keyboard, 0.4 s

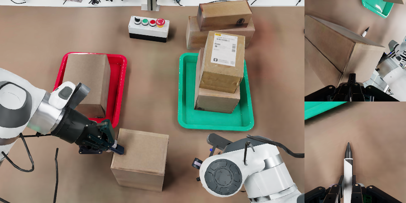R 191 841 213, 16 95 27, 87 -1 -49, 16. L -89 640 218, 76 62 -22, 65 -71 27, 0. Camera 860, 0 87 49, 100 0 0

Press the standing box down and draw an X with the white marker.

R> a3 r37 w1 x16
